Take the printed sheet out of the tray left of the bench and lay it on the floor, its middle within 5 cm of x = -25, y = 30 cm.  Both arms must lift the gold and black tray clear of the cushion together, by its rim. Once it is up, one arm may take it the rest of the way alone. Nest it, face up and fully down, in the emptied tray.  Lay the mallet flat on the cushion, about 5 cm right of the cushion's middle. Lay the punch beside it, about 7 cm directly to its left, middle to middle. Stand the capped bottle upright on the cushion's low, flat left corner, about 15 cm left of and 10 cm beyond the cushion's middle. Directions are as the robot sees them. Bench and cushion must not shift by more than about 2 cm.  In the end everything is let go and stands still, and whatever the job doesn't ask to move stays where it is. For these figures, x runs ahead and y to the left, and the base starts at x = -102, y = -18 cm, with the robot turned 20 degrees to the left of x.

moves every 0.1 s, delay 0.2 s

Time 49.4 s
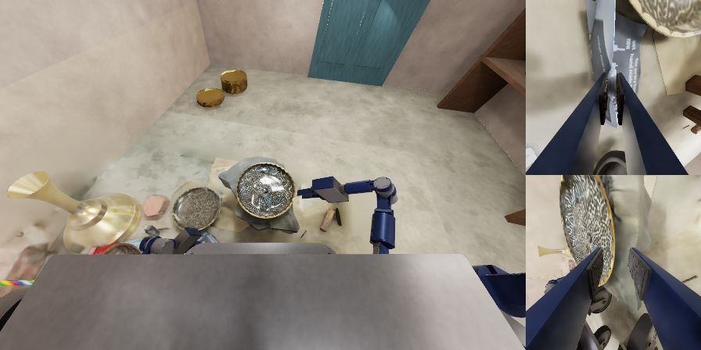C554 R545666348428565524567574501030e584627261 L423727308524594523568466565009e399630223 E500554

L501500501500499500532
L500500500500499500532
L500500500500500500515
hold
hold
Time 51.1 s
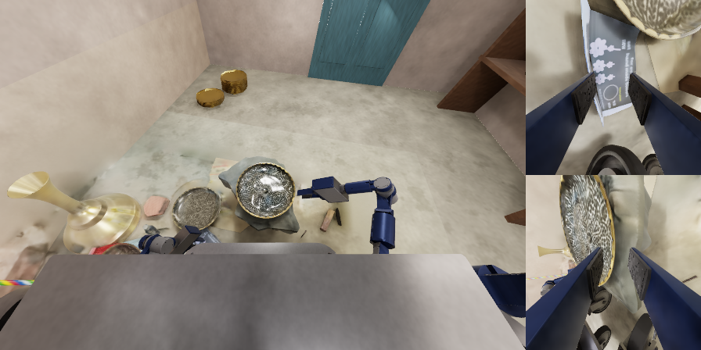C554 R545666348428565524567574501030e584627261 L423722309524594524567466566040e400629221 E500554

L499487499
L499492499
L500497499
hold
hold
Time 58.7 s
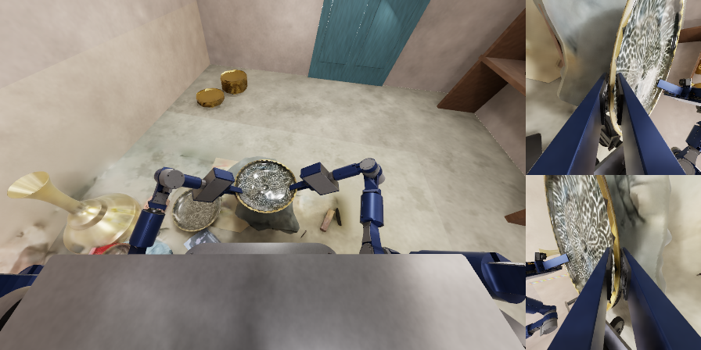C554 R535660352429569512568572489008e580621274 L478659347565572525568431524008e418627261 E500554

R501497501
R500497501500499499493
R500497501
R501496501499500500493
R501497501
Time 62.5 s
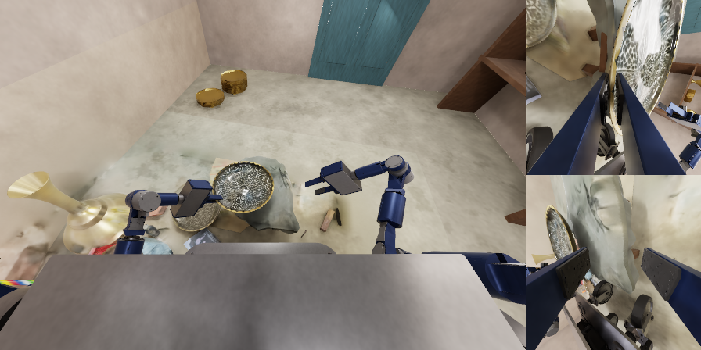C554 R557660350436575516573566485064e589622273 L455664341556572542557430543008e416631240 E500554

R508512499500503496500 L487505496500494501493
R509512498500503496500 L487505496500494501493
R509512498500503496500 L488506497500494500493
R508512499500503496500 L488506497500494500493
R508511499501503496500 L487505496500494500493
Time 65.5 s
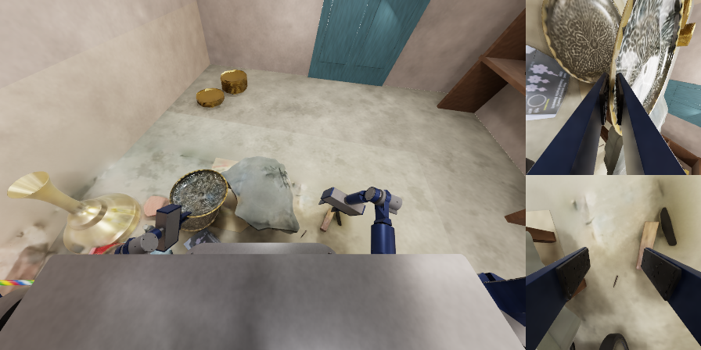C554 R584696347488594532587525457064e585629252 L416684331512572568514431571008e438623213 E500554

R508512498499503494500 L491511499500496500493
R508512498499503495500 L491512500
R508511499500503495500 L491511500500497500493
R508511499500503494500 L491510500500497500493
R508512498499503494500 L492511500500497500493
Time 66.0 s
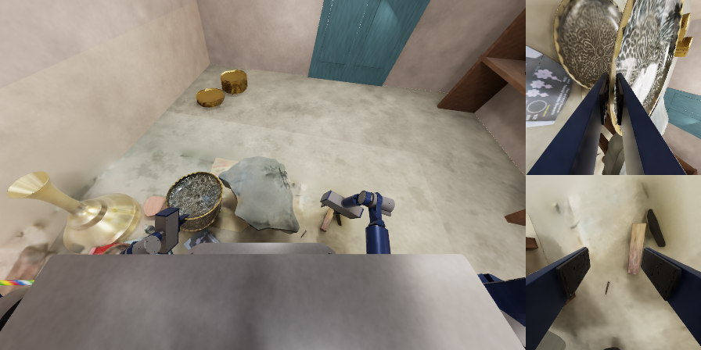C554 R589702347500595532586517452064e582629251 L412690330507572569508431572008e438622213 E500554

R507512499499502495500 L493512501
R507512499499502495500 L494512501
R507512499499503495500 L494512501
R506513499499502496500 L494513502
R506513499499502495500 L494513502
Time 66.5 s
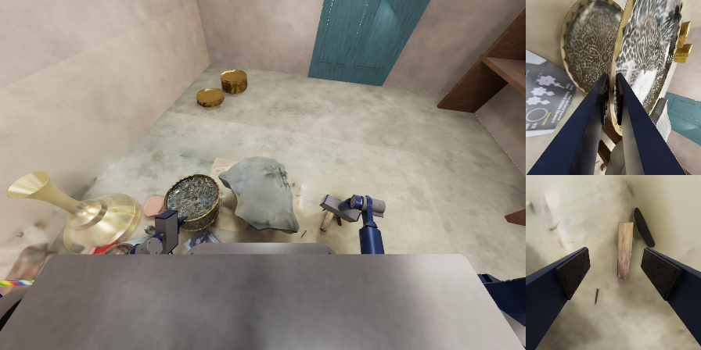C554 R593709345511595529584507446064e580629251 L408696330505572569505431572008e436623214 E500554

R506511500500502495500 L494511501
R504512501500501497500 L494512501
R504514500499501498500 L495513502
R502507500 L497513502
L497512502
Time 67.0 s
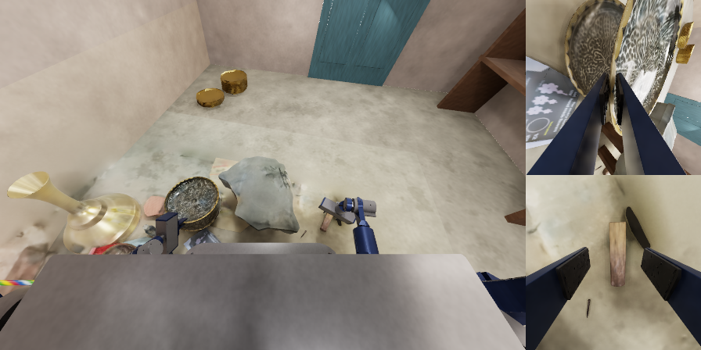C554 R596717345518594527583500444064e579628253 L406704331505572569505431572008e431625215 E500554

L497511502
L497510502
L498509501
L498508501
L498508501
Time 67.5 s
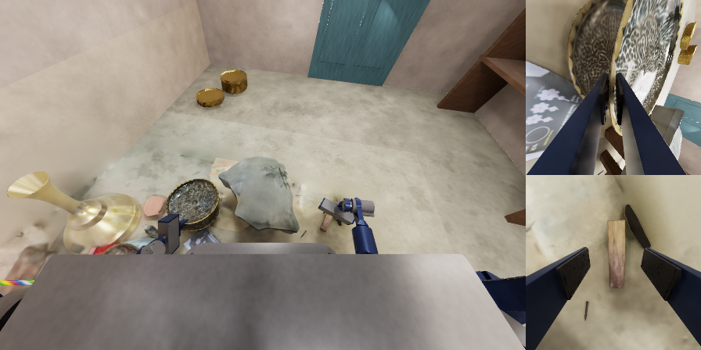C554 R596717344519594527583500444064e579628253 L405709332505572569505431572008e428626217 E500554

L498507501
L498506501
L498506501
L498505501
L499504501
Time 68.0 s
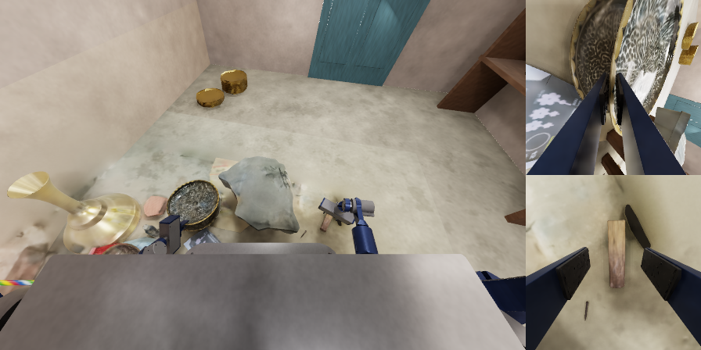C554 R596717344519594527583500444064e579628253 L404713332505572569505431572008e426627218 E500554

L499504501
L499504500
L499504500
L499502500
L499502501
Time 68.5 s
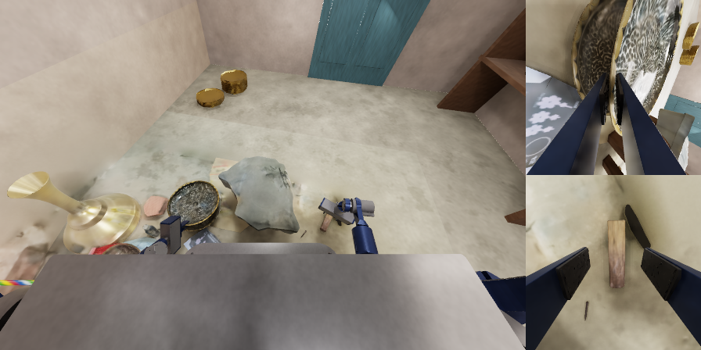C554 R596717344519594527583500444064e579628253 L404715332505572569505431572008e425627218 E500554

L499503501
L499503500
L499503500
L499504500
L500504501
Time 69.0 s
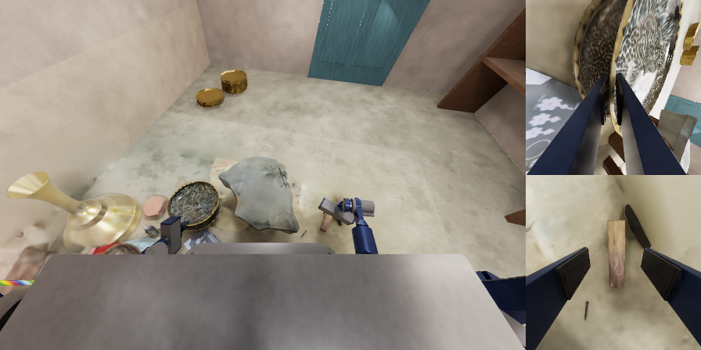C554 R596717345519594527583500444064e579628253 L404716332505572569505431572008e424628219 E500554

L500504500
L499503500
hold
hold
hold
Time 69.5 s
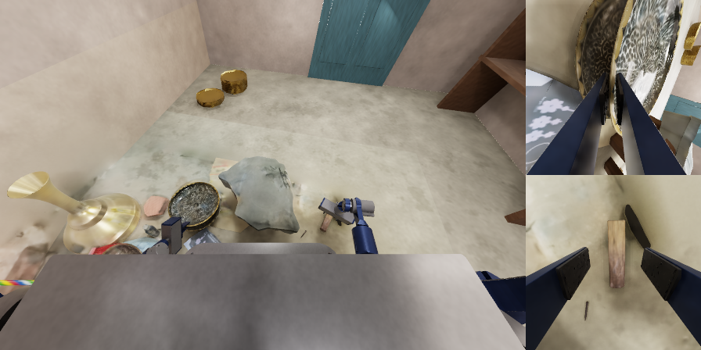C554 R596717345519594527583500444064e579628253 L404718332505572569505431572008e423628220 E500554

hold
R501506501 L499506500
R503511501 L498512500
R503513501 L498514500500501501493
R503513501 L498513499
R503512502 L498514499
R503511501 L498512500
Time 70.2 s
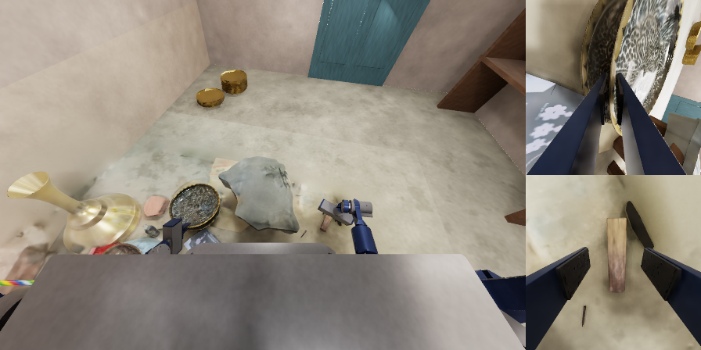C554 R597722345519594527583500444064e580628255 L403724332505572569507431572008e420629221 E500554

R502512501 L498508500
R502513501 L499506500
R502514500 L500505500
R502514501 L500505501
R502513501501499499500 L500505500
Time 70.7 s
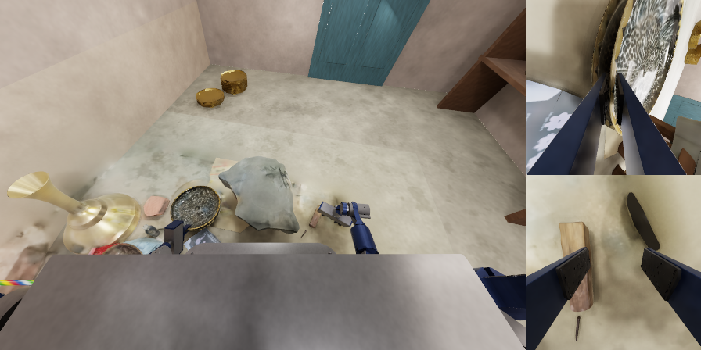C554 R598728346518594527583500444064e582627258 L402728332505572569507431572008e417629222 E500554

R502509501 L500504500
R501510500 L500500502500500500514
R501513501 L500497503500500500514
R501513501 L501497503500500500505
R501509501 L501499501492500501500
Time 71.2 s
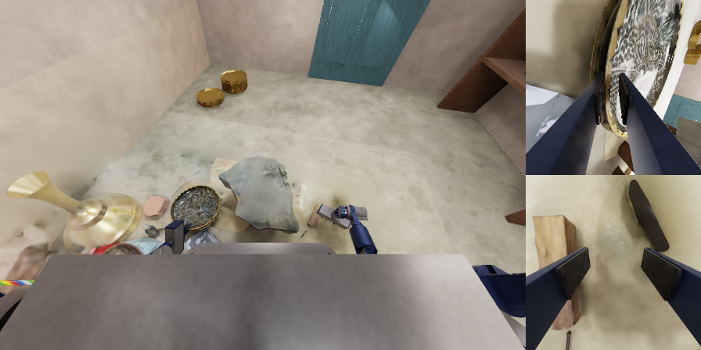C554 R598736346519594528583500445064e583627261 L402728333505571570507430571021e419629226 E500554

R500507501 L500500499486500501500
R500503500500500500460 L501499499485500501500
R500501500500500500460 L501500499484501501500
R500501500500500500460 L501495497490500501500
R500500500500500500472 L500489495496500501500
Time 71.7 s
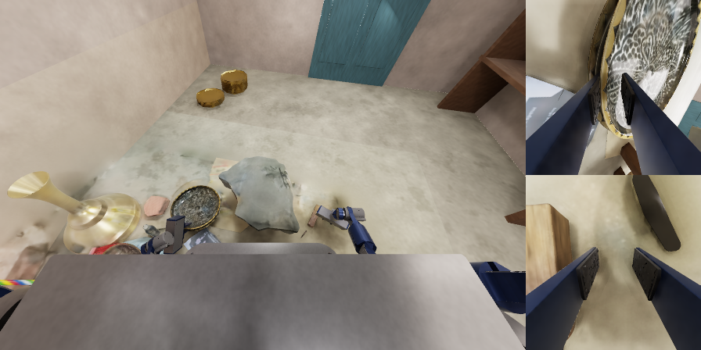C554 R599738346519594528583500445028e584626263 L402728333504585552508448585021e427628232 E500554

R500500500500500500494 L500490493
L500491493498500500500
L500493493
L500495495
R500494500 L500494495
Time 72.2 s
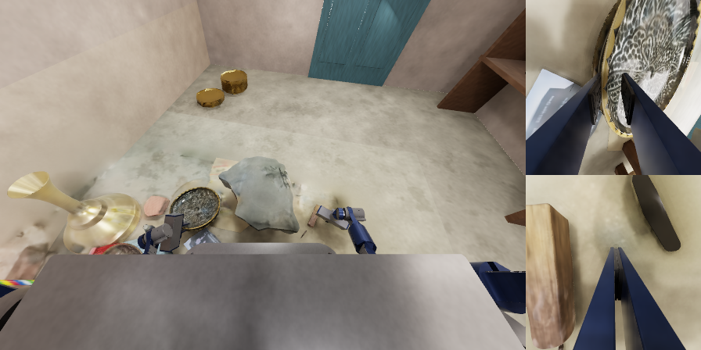C554 R599738346519594528583500445000e584626263 L402722330503588548509452587021e432627234 E500554

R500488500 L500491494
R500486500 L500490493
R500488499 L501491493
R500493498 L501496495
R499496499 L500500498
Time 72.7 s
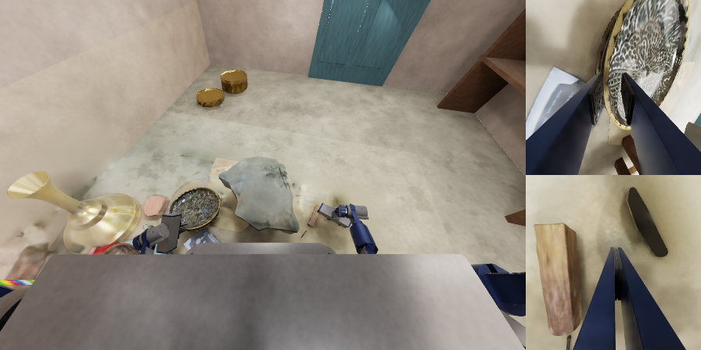C554 R600732347520594529583500444000e583627261 L401717327503588548509452587021e434627232 E500554

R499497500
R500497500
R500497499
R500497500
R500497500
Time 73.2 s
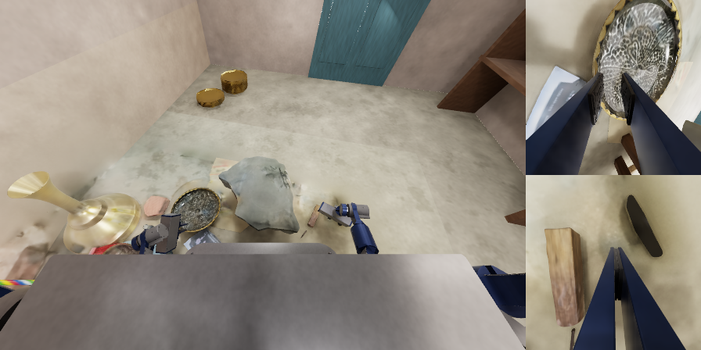C554 R600729347520594529583500444000e583627259 L401716328503588548509452587021e434627231 E500554

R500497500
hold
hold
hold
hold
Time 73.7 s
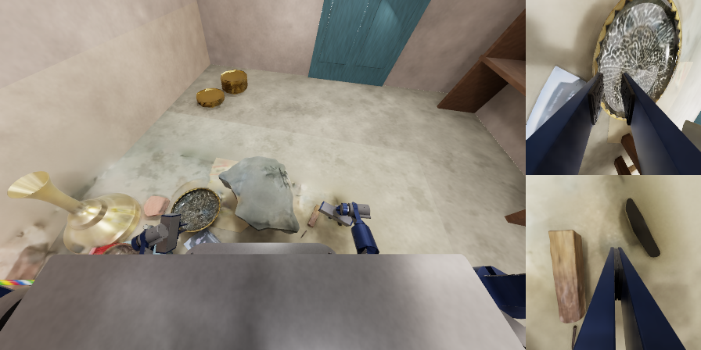C554 R600728347520594529583500444000e582627259 L401716328503588548509452587021e434627231 E500554

R494499501500500501540
R488498503500499501540
R486497504500498500540
R487497503499498500524
R487497503499499500510
R487496504500499500500
R487496504
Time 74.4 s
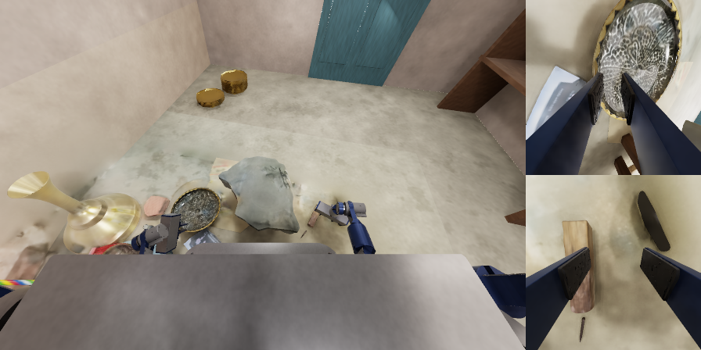C554 R593728348518594528584500446063e580627259 L401716328503588548509452587021e434627231 E500554

R491498503500499500500
R490500503
R488501503500498500500
R486501504
R488502504
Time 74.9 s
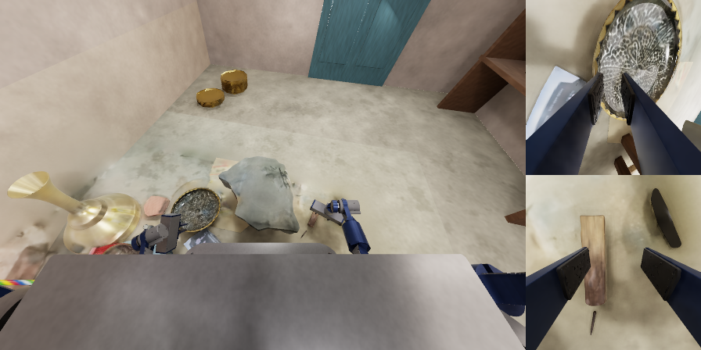C554 R586727349517594528586500449063e577625261 L401716328503588548509452587021e434627231 E500554

R491505503
R492508503
R495511502
R497512501
R499513501
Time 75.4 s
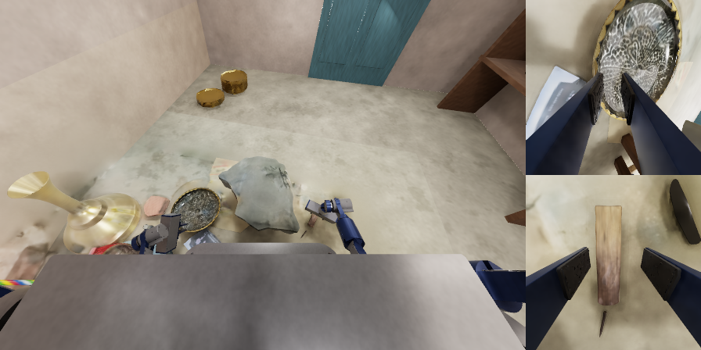C554 R581730350517594528586500449063e576624265 L401716328503588548509452587021e434627231 E500554

R499512501
R500510501
R500510501
R501509501
R501504501500499500460
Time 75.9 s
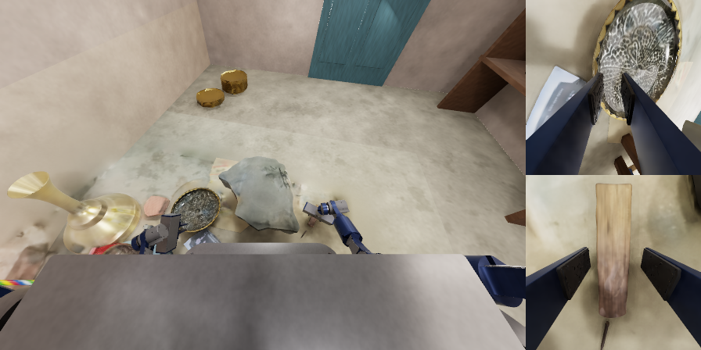C554 R580737350517594528586500449063e576622270 L401716328503588548509452587021e434627231 E500554

R501501501500499500460
R500500500500500500460
R500500500500501500464
R500500500500500500464
R500500500500500500464
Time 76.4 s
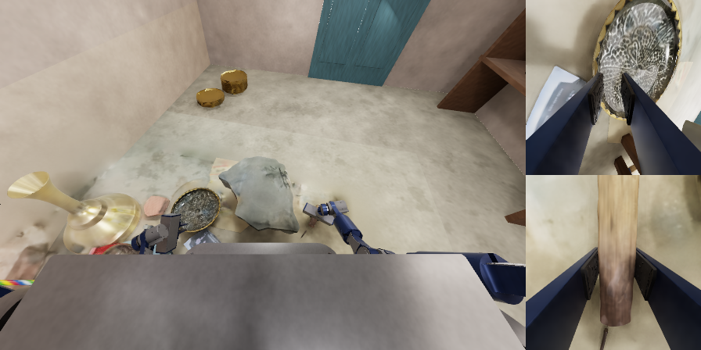C554 R581738351517594528586500449036e577621271 L401716328503588548509452587021e434627231 E500554

R500494500
R500488500
R500487499
R499487499
R499488499
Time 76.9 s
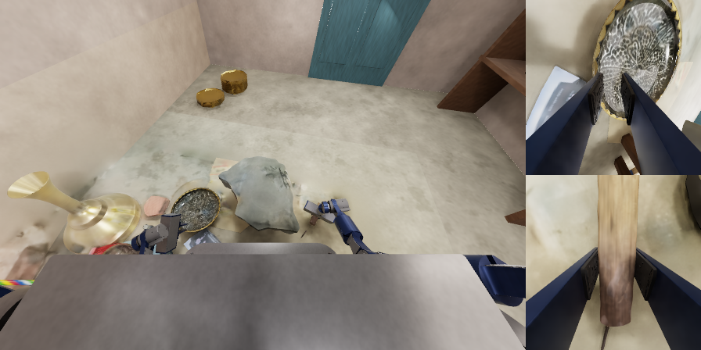C554 R582732352517594529586500449036e576622268 L401716328503588548509452587021e434627231 E500554

R500488500
R500494499
hold
hold
hold
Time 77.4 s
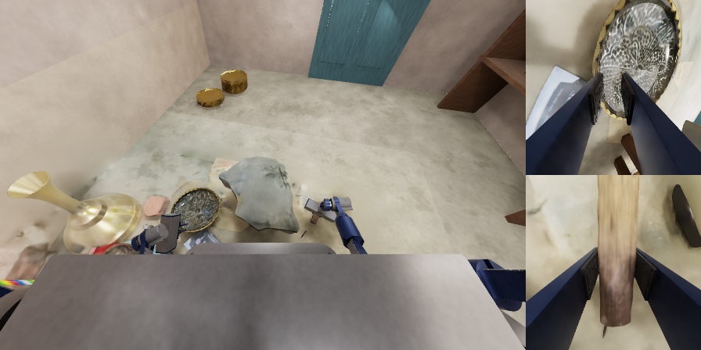C554 R581729352517594529586500449036e575623265 L401716328503588548509452587021e434627231 E500554

hold
R500494500 L498495497498502500540
R499488500 L497490494498503501540
R498487500 L494491494498506502540
R498488500501499500490 L492492495497509503526
R497488501 L489493496497512505509
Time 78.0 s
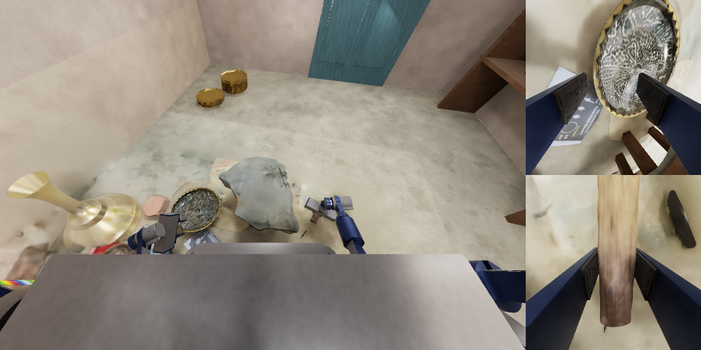C554 R581724352517594529586500449036e574624263 L401713326505589545513454588077e432627230 E500554

R497488500 L488494497497514505500
R497487500500499500490 L488496497496514505500
R496487501 L487496498497514506500
R496488501501498500490 L486496499498513506500
R496488501 L486496498497513506500
